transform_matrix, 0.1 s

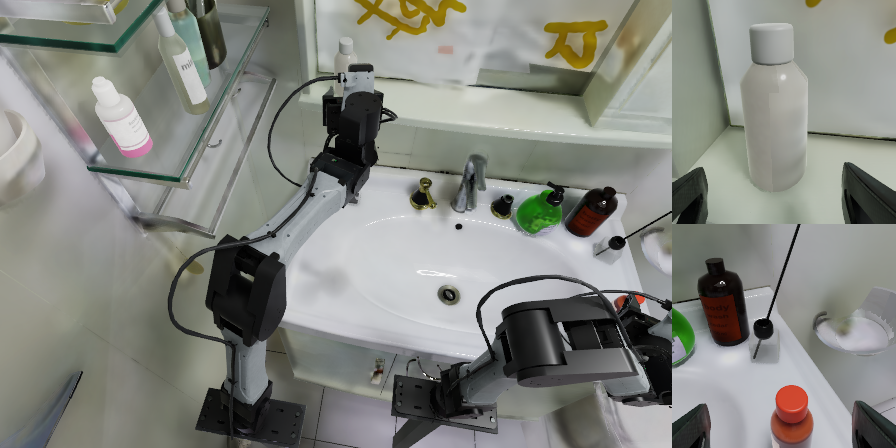R 113 -588 168, 82 -54 -22, -55 -83 -1, 69. L 519 -37 389, 100 3 -2, 3 -100 -2, 67. Camera -144 29 881, 57 -3 -82, -7 -100 -1
right matrix: 0.175 -0.552 0.815 0.113 -0.132 -0.834 -0.536 -0.588 0.976 -0.014 -0.219 0.168; gripper: 0.069
left matrix: 0.025 0.025 0.999 0.519 -0.018 -1.000 0.026 -0.037 1.000 -0.019 -0.025 0.389; gripper: 0.067

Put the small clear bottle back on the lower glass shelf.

right matrix: 0.175 -0.552 0.815 0.113 -0.132 -0.834 -0.536 -0.588 0.976 -0.014 -0.219 0.167; gripper: 0.070
left matrix: 0.023 0.025 0.999 0.520 -0.018 -1.000 0.025 -0.037 1.000 -0.018 -0.023 0.388; gripper: 0.068
